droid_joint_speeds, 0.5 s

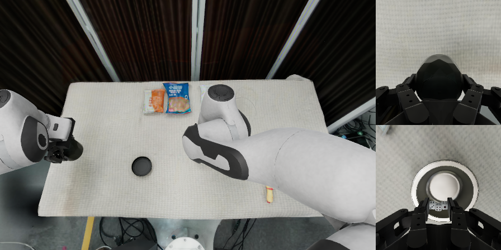R joints 3 20 21 -126 -4 140 14, 487 -21 83, -11 4 -99, -55 -84 3, 29. L joints -23 -3 52 -145 4 143 65, 402 469 145, -1 1 -100, -100 -9 1, 68. Camera 208 24 882, 41 3 -91, 10 -99 1

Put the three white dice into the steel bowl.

[-0.01, 0.04, -0.03, 0.01, -0.01, 0.02, -0.04, 1.00, 0.00, 0.00, 0.00, 0.00, 0.00, 0.00, 0.00, 0.67]
